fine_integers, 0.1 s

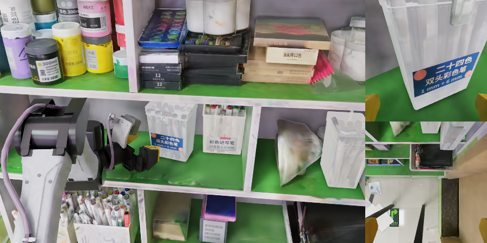R 277 -286 364, 47 -1 -88, 1 -100 1, 94. L 594 218 71, 78 -61 -13, -61 -79 -2, 88. Camera -213 21 624, 86 10 -51, 12 -99 0
27680,-28588,36372,30389,176,7579,9400,59422,21803,7135,19746,-6942,17436,8780

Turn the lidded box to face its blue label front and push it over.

27689,-28585,36400,30386,177,7597,9400,61892,20238,5131,19497,-6894,17079,8728
